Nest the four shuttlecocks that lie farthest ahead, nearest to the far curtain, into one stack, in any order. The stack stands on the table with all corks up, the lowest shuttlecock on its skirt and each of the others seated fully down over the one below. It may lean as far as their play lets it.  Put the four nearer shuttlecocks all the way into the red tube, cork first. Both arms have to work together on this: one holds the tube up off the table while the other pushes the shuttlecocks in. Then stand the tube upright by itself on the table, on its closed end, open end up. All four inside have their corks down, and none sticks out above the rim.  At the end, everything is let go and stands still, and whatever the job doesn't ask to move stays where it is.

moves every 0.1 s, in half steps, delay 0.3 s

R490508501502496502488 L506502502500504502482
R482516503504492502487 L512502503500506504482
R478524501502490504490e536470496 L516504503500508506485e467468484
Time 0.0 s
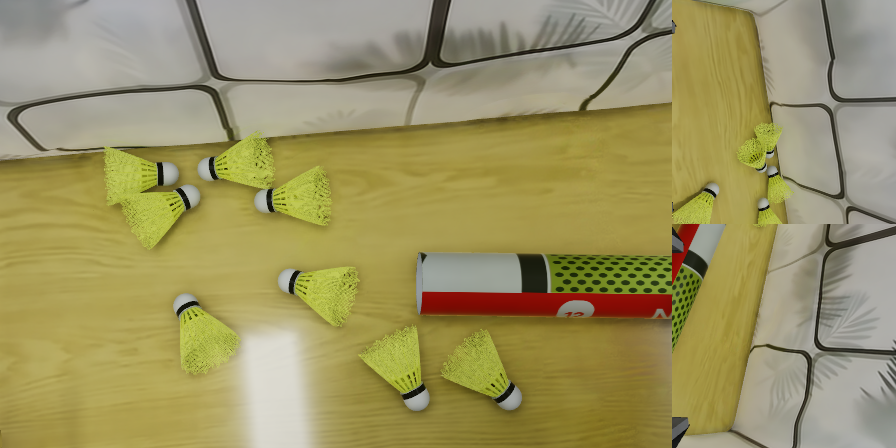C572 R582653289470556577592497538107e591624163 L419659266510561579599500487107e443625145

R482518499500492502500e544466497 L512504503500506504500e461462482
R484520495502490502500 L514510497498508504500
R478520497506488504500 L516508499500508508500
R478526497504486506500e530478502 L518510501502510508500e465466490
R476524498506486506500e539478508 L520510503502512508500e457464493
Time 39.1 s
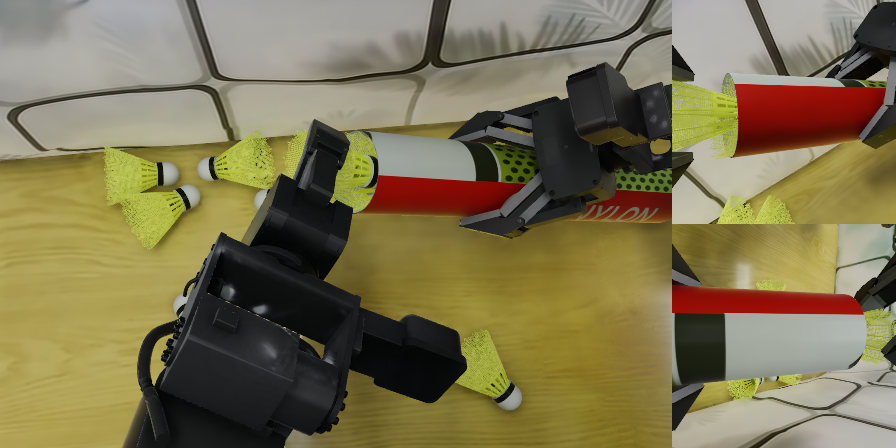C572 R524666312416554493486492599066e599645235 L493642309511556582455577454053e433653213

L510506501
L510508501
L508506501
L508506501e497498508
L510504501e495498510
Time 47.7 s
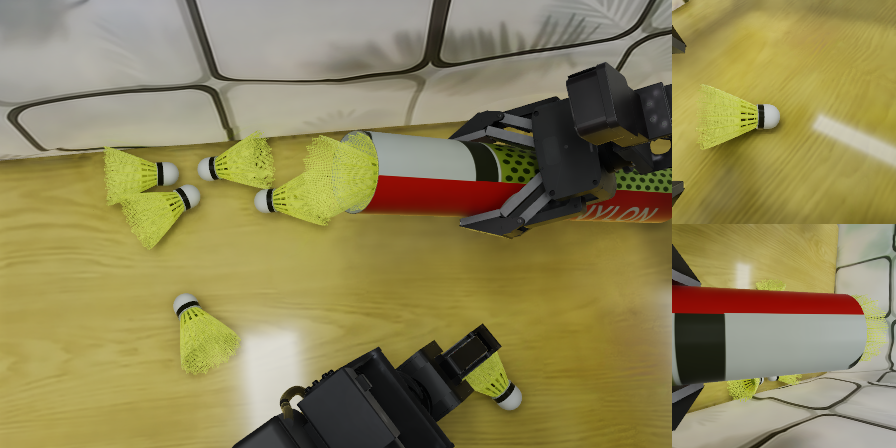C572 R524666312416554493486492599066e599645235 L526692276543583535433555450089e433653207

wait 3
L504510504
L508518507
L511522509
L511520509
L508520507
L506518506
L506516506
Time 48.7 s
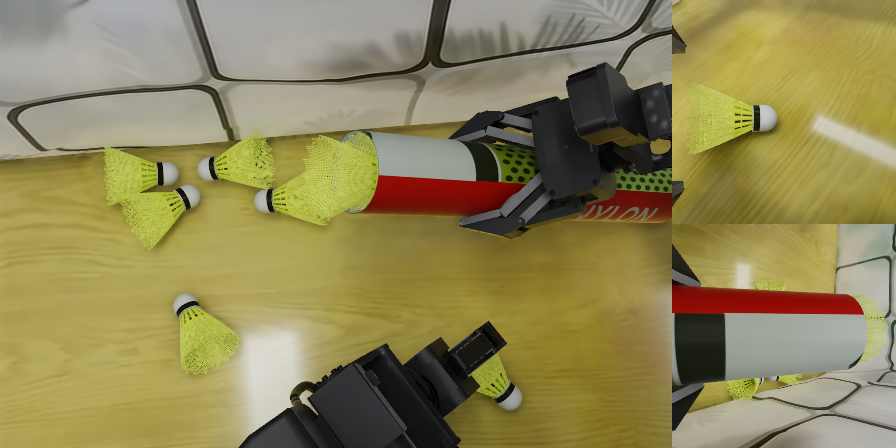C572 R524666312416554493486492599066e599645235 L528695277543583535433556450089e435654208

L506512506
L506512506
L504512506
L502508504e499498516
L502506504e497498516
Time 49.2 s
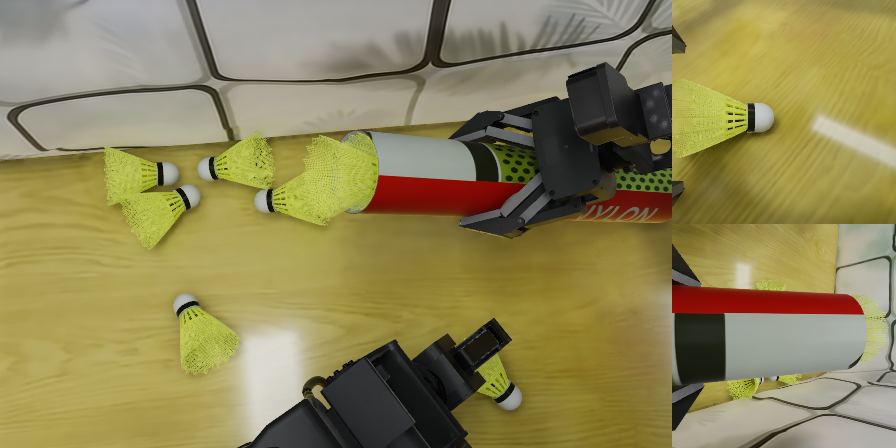C572 R524666312416554493486492599066e599645235 L530699279543583535433555450089e437654209

L502508504
L502512504
L502510504
L502508504
L504508504
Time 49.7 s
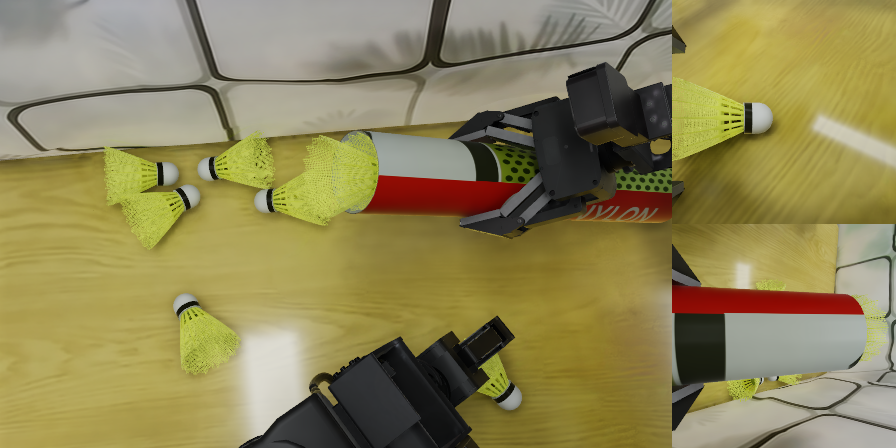C572 R524666312416554493486492599066e599645235 L531702280543583535433555451089e437654211

L506508504
L504508502
L504508502e497498516
L504508504e497498518
L498508504
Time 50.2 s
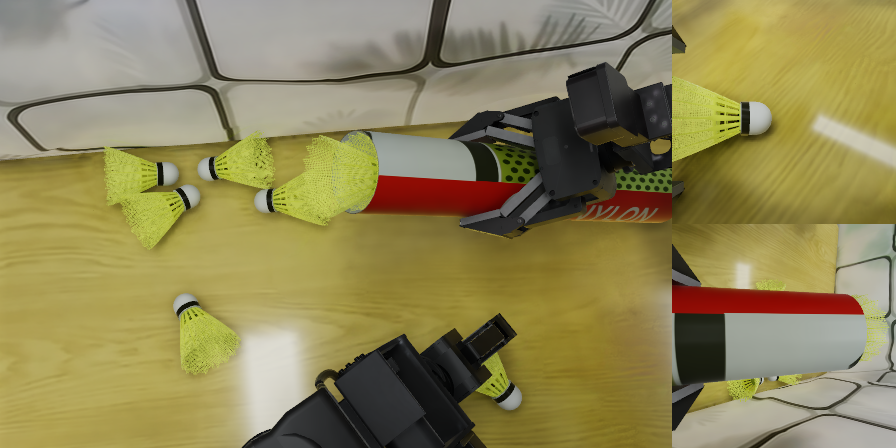C572 R524666312416554493486492599066e599645235 L532704281543583535433555450089e438654212

L496506502
hold
hold
hold
L498502498498500500461
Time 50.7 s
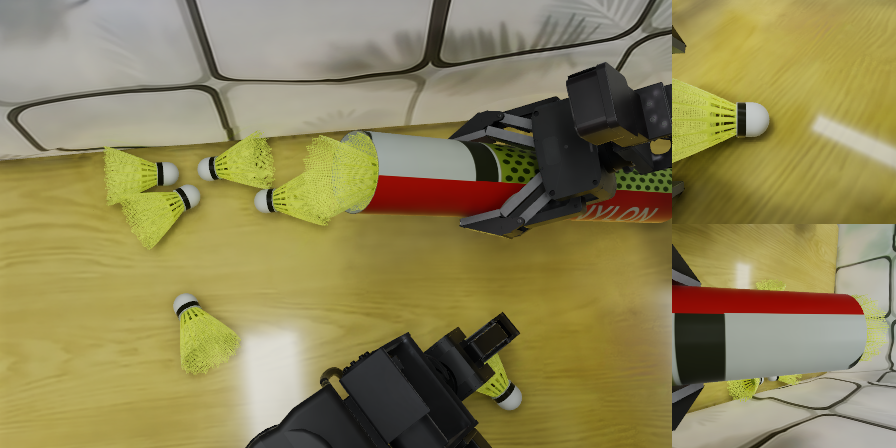C572 R524666312416554493486492599066e599645235 L533705281543583535433556451089e438654214

L498502500498500502461
L498500500500500502470
L500498500500500500489
hold
hold
hold
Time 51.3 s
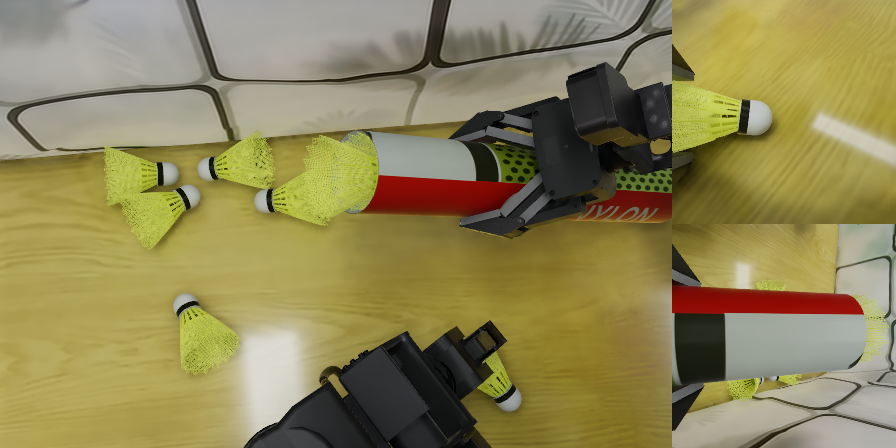C572 R524666312416554493486492599066e599645235 L533705281543584535433555450053e438654214

L500500500500500500507
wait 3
L488472497
L473442492502498500500
L452416495510490501500
L436408498514484503500
L430408500516480503500
L424408505518478503500
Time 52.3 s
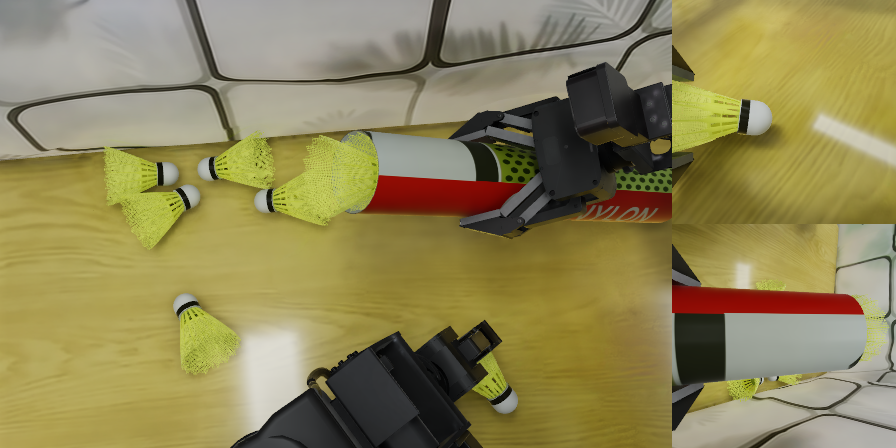C572 R524666312416554493486492599066e599645235 L529697280542583536433555450053e435653213

L422412507518480503500
L421412511520480503500
L421414517520480505500
L423414521518480503500
L422414529518480503500
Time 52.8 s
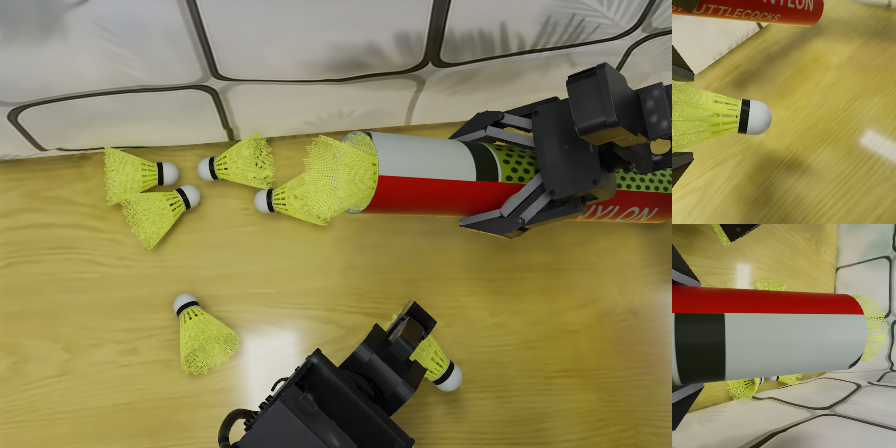C572 R524666312416554493486492599066e599645235 L510674282530578555440561447053e424650205

L422414531518480503500
L424412537520478503500e488494501
L427410543522476505500e494498506
L431412550524474502500
L437410558526474502500
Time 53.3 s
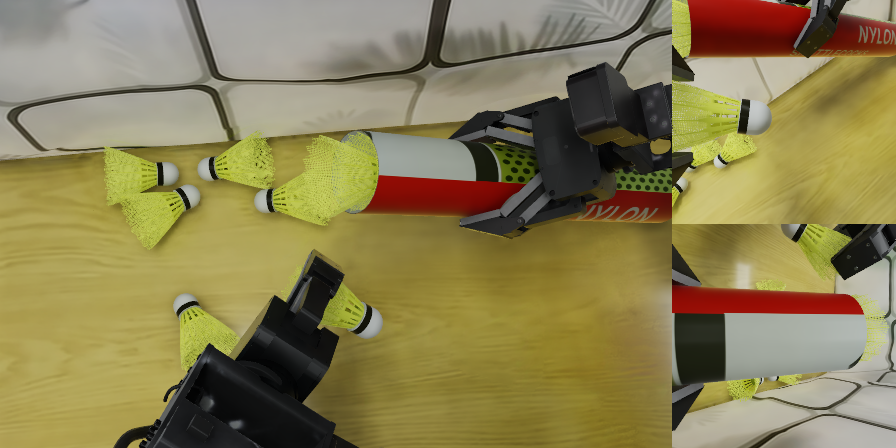C572 R524666312416554493486492599066e599645235 L488651289515567573449568448053e417647205

L460424565524474502500
L483436573522476501500
L497468546512486501500e550520529
L499488518504496502500e524510504
hold
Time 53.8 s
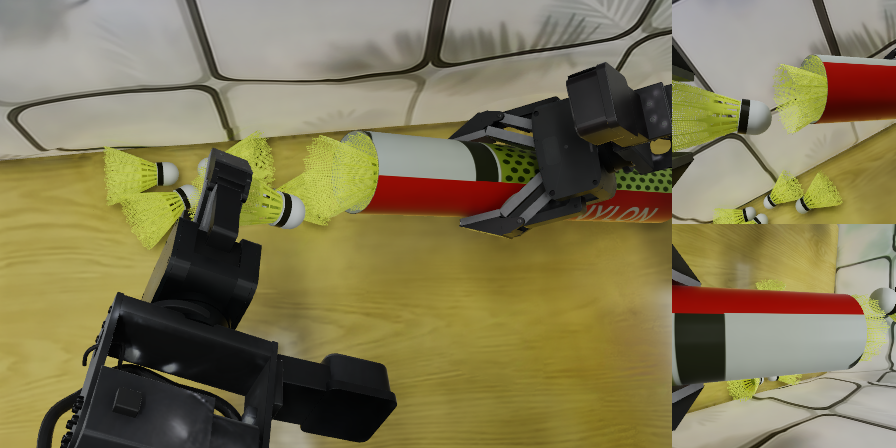C572 R524666312416554493486492599066e599645235 L476633302497553585457576451053e419648210

hold
hold
hold
L512508501
L520514503
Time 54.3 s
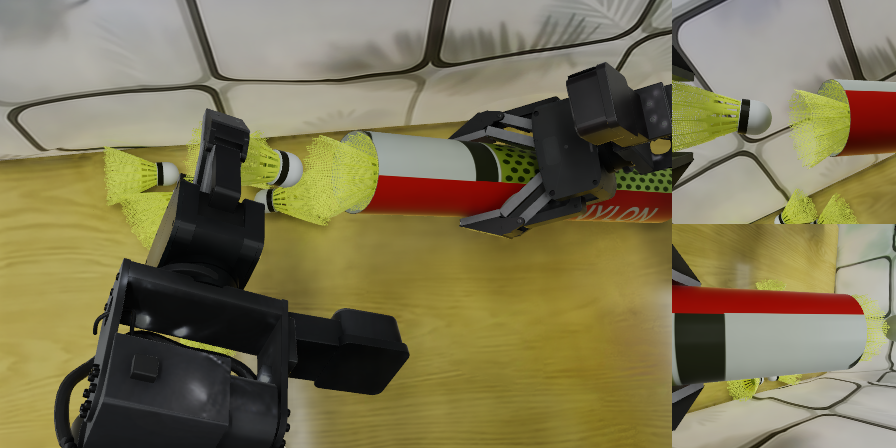C572 R524666312416554493486492599066e599645235 L475630306493550587459578452053e425650213

L526518502
L526518504
L526518504e531512486
L522516503e529510486
L522516503
L524516502
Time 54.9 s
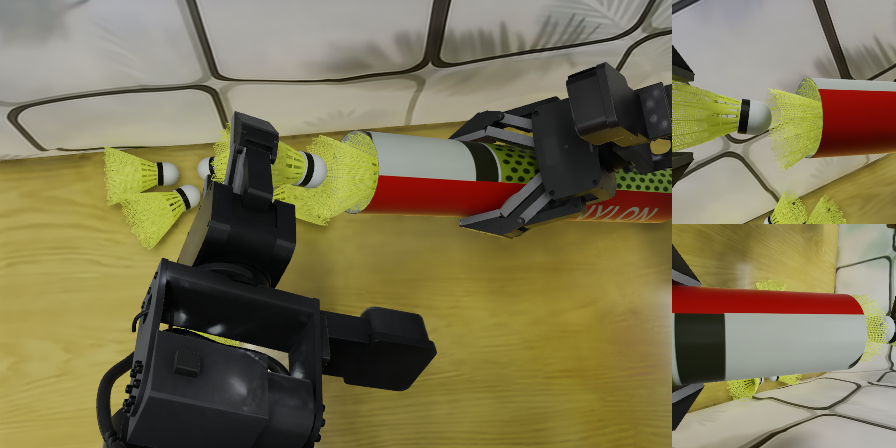C572 R524666312416554493486492599066e599645235 L480633307493549587459578452053e430652213

L526516502
L522516503
L520514503
L518512503
L518512503
